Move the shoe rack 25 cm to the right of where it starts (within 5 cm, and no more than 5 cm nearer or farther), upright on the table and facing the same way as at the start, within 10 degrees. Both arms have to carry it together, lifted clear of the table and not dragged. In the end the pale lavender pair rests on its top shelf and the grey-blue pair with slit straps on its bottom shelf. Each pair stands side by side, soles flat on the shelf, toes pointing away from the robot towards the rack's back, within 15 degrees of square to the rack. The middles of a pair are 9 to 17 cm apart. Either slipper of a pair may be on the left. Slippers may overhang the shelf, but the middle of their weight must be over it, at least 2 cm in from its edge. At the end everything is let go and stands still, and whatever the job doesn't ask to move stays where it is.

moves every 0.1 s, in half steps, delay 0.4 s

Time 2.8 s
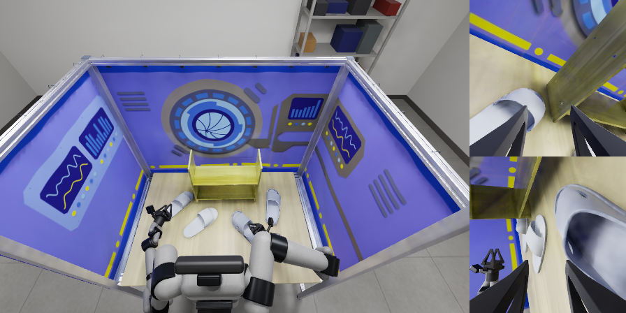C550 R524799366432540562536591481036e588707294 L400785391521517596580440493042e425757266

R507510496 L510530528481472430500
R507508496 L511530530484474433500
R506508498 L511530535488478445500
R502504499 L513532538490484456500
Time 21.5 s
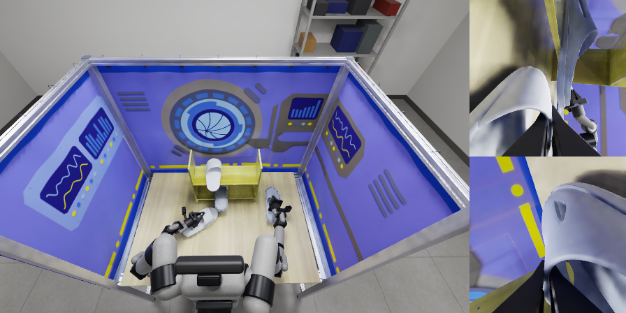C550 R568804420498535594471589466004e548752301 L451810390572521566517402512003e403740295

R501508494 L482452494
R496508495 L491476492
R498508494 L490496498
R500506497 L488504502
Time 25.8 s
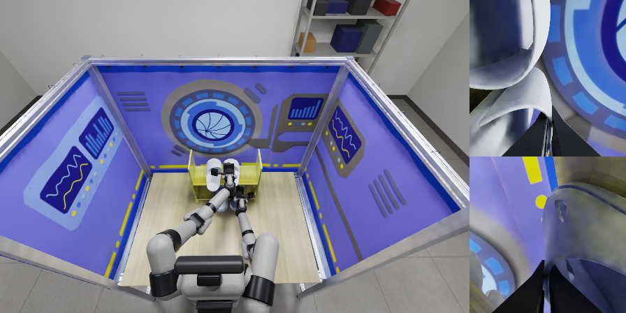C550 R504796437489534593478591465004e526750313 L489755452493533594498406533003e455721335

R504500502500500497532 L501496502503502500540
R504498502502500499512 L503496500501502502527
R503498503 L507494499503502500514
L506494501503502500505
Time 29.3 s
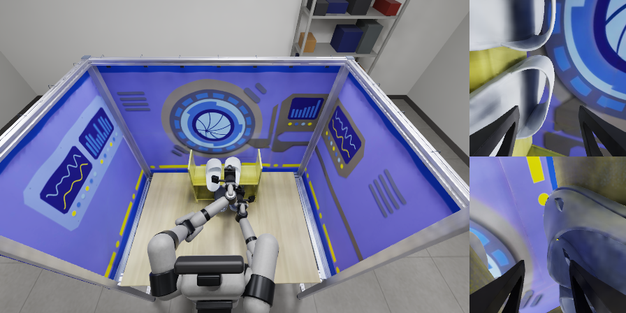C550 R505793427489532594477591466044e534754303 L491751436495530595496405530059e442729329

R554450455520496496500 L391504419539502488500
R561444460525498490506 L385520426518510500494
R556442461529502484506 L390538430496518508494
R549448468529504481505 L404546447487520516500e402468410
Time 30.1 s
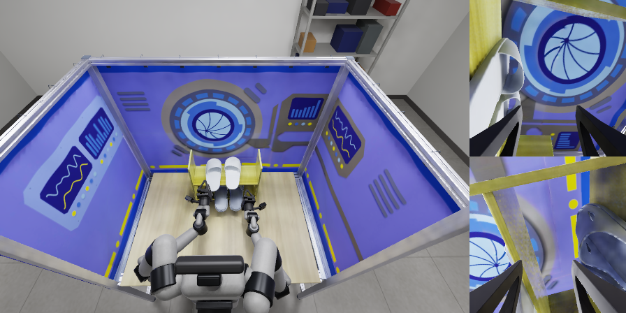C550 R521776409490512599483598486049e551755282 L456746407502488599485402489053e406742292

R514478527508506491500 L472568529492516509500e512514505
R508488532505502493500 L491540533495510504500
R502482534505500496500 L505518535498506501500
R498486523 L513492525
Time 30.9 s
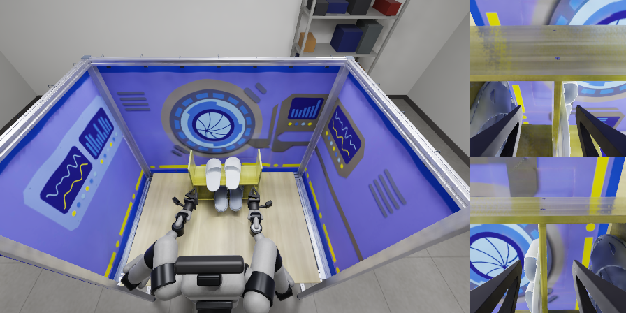C550 R530769411498501600499600499050e553754281 L440770410522501598502400501053e398739286

R497494505 L507492502
R498494504 L504492502
R498496504 L503494503
R497498503
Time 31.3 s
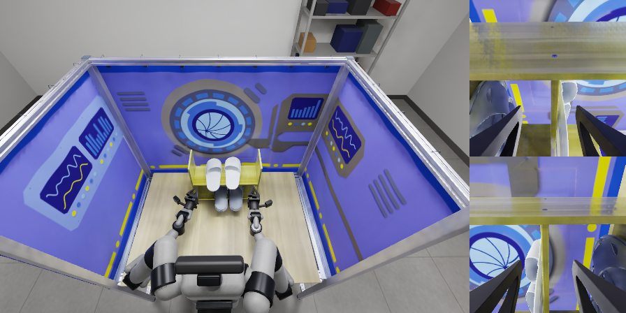C550 R529768412498501600499600499050e553754282 L442770411523501597502400501053e400740286

hold
hold
hold
hold
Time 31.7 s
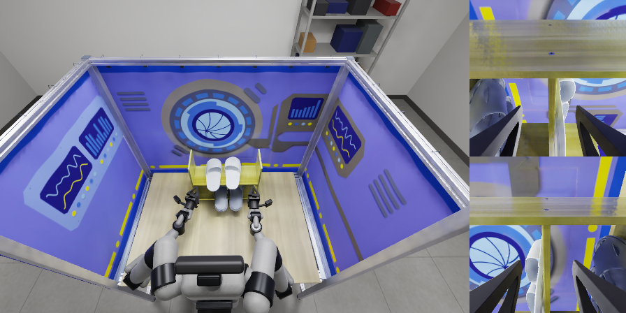C550 R529768412498500600499600500050e553754283 L442769411524500597501400500053e400740287

R500500518 L504498517
R498500535 L506496536
R498494548 L511492548
R496490552 L514488551e538520533
R498492551 L518494547e544522531
R497494549 L514498548
R498496538 L509500536
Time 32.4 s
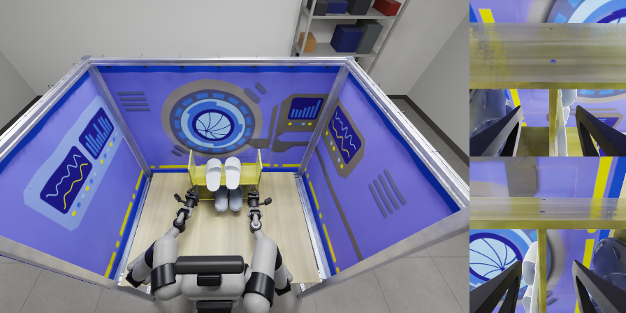C550 R529769418497500600500600500050e552754288 L442768417523500597501400500053e403742291

R496494527 L509490529
R497498513 L507492515
R498500504 L502496506e510506502
R500502500501500502460 L501496502502500499460e507506499
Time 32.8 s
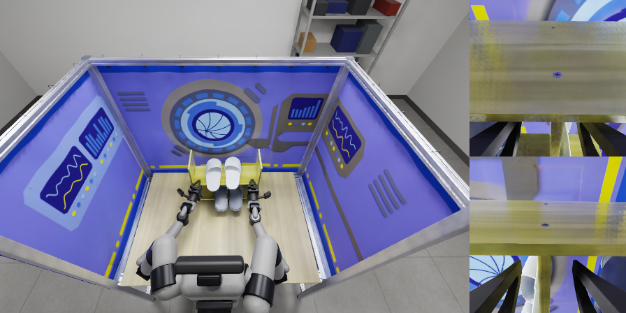C550 R529768427497500600501600500050e550752295 L444769425523501597501400501053e409744297

R500502500501500502460 L500500500502498499460
R500502500498500501464 L500506497500498500462
R500500500498500501485 L502504499500500500483
R500498500500500500492 L500500500500500500492
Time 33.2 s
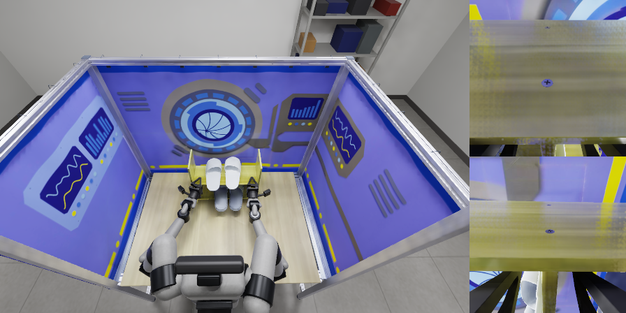C550 R528768429497499600501600501043e549752298 L446768427524500597501400500046e410744299

R502500499500500500492 L500500500500500500492
R502500499500500500492 L500498500500498500492
R500490500 L500490500
R502480499 L497478500
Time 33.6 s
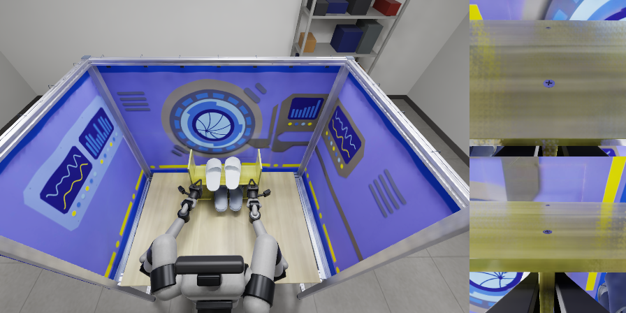C550 R528768429497499600500600501009e549752298 L446768427524500597501400500009e411744299

R500464500 L500466500
R498450501 L504452502
R500448503 L504448505
R498444504508500501492 L504446507508502501492e504504499
R498448507511498501492 L502452509510502500492e506506501
R499450508513500500492 L502456512511502501492
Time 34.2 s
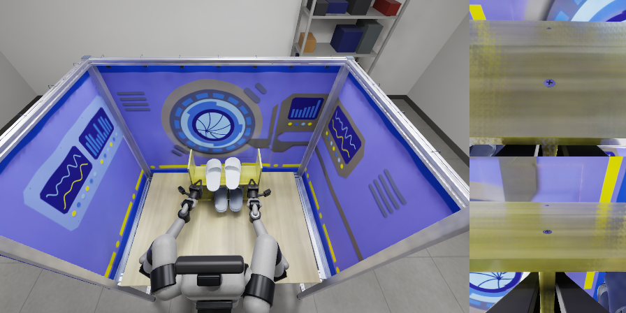C550 R528767428497503600500600497009e550752298 L446767426522503597500400504009e411745298

R500450510513500500492 L503456513511502501492
R500450510513500500492 L503456513511502501492
R500450510513500500492 L502456512511502501492
R500450510513500500492 L502456512511502501492
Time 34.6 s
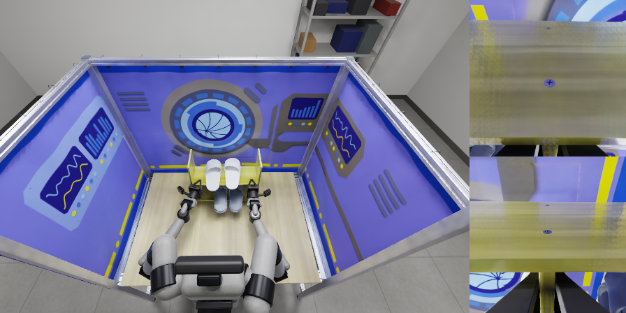C550 R528766427497506600499600494009e550752297 L446766425522506597501400506009e410745297

R500456510511500501492 L502460512508502501492
R500466510510500500492 L502472509507500499492
R498476507507500499492 L499484506
R498486504 L500492503
R498490504
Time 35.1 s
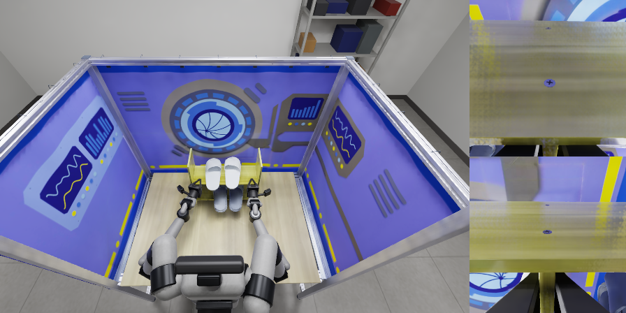C550 R528764427497504600499600496009e551752297 L446764426523504597501400504009e410745297

R498492504
R500492503
R498494501
hold
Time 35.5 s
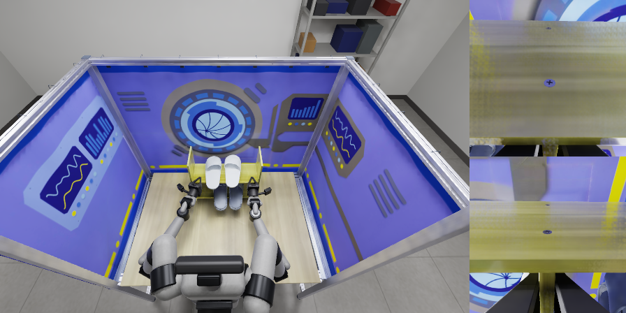C550 R528761428497501600499600499009e551751297 L446761427523501597501400501009e410745297

hold
R514498501 L517502499
R530498501 L534500500
R561498502 L561500502
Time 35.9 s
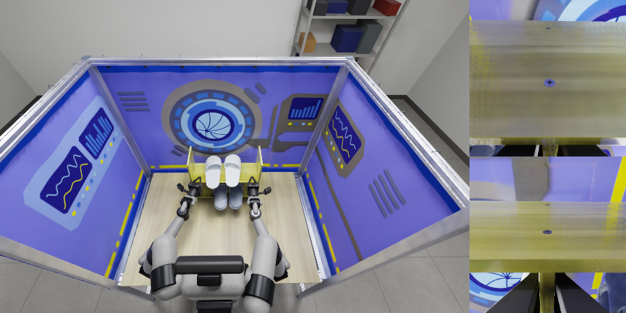C550 R528761428497500600499600500009e551751298 L446760427523501597501400501009e411745298

R580502499 L577502502
R595506499 L592504502
R602510498 L599508501
R607516497 L604512500
R608518496 L604516500
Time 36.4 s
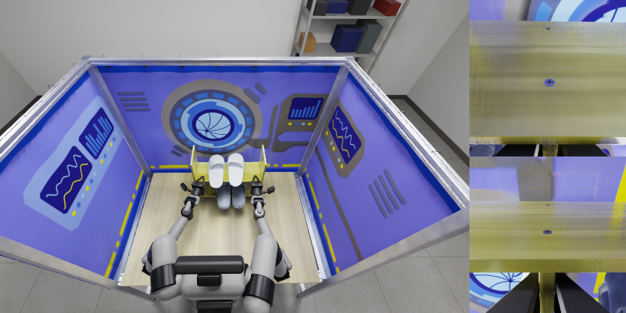C550 R538758429497499600500600501009e555750297 L455758428522499598500400499009e415746300

R607514497 L604514500
R608510499e514490504 L605510502
R605504502e506492513 L603506503
R601502503 L599502504
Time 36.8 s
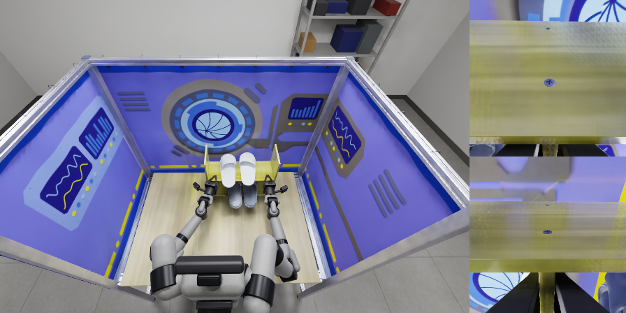C550 R555758430497498600500600502009e561747296 L472758428522499598500400499009e424748304

R586504504 L585504502
R578504500 L577502502
R561506502e493494524 L560506500
R548508499e485500523 L548510499
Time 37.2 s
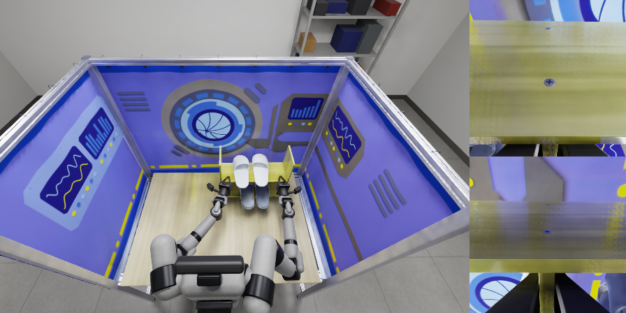C550 R577760430497500600500600500009e564744298 L494760429522501597500400501009e438748310

R528528500 L527528498
R519548498 L517544496
R513546497 L513544494
R510538497 L512538493
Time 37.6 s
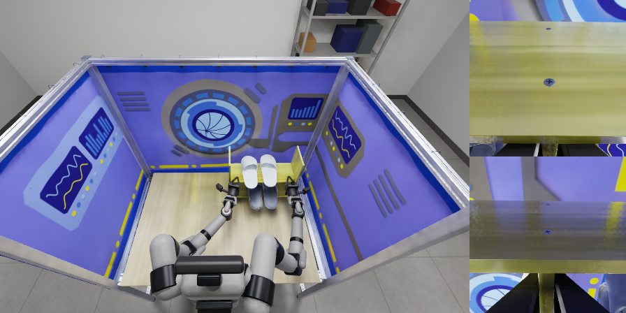C550 R587762431496499600501600501010e565742301 L505762430522501597500400501009e446747313

R510520497e490500510 L512522493
R509520492e491504505 L512522490e510508490
R511520491494500502540 L511522488497504503540e510508490
R511520491491500502540 L514522486494504502540
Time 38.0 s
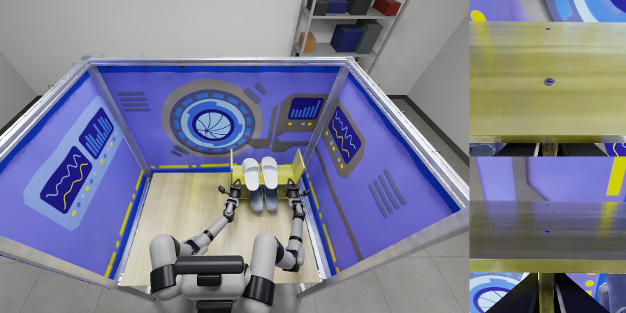C550 R589768431497498600500600502010e563741305 L507768430522499598500400499009e450747313

R513526487491502502540 L510526487493502501540
R515546480487504503532 L506544485488502502532
R513556479486504501518 L500542487490500503519
R512544483488502502508 L500530490493500501508
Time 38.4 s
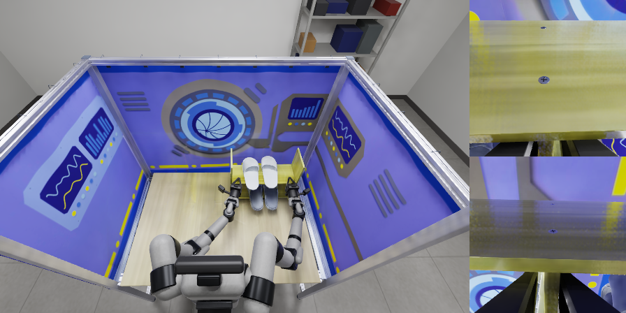C550 R589766433496495600500600505028e562741306 L507766431522497597500400496028e451747313

R506534485491502502500 L499520493
R504520492 L500510497
R499510496 L502504499
L502504499
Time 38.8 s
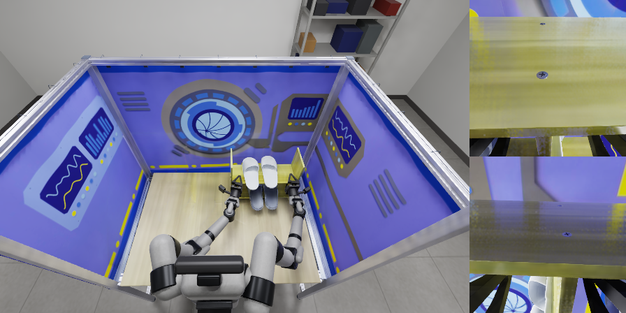C550 R590765433496496600500600504069e562741307 L508767430522498597501400498069e451747313

hold
hold
hold
hold
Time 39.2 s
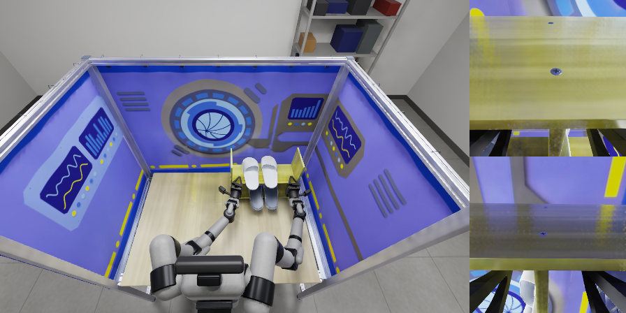C550 R590769431497499600500600501069e562741306 L508769430522499598501400499069e451747312

R502498483 L496500483
R502498465 L492498465
R506500438 L484496440
R509504420 L473500426
R507506414 L474502421
R504508417e471534430 L473504424
R501506435e466528450 L478502438
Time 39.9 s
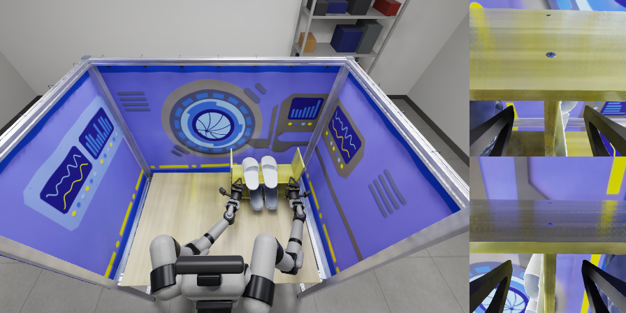C550 R590767427496498600499600502069e562744300 L508768425523499597499400499069e449749309

R495506450 L482500450
R490508475 L488498473
R501504489 L492496494
L494496502
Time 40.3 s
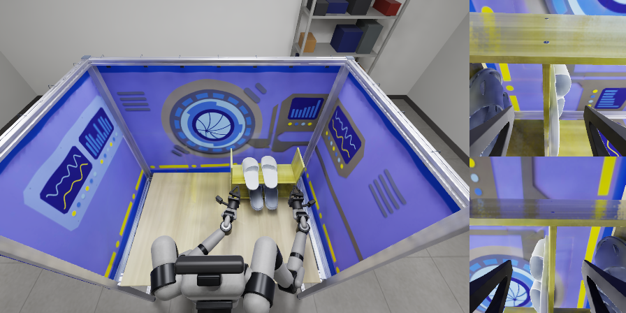C550 R592766411498499600500600501069e560750286 L504767410523500597499400500069e441754298

L496496501
L496496501
L496496501
L497498500
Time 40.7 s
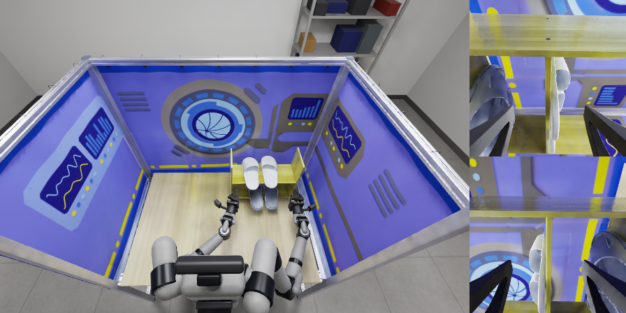C550 R591767406497499600500600501069e558752281 L503768405523500597500400500069e438755294

hold
hold
hold
hold
hold
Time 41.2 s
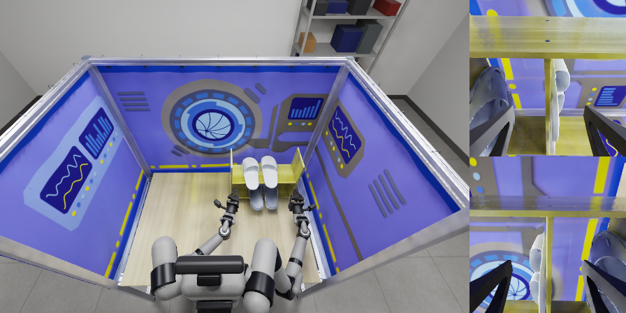C550 R591767406497499600500600501069e558752281 L502768405523500597500400500069e438755294

hold
hold
hold
hold
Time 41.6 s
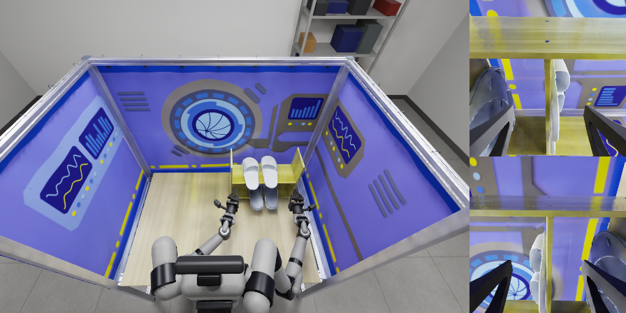C550 R591767406497499600500600501069e557752281 L502768405523500597500400500069e438755294

hold
hold
hold
hold
